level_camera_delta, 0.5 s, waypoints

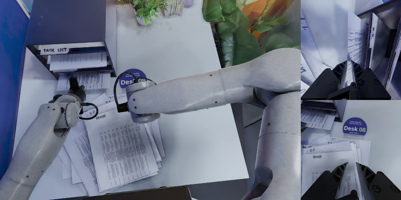R -48 744 260, -11 95 29, 97 4 22, 19. L -265 794 352, 1 75 67, -5 -66 75, 9. Camera 853, 0 93 36, 100 0 0

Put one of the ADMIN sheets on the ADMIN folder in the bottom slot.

R518511452502495498501 L499505535502500500491
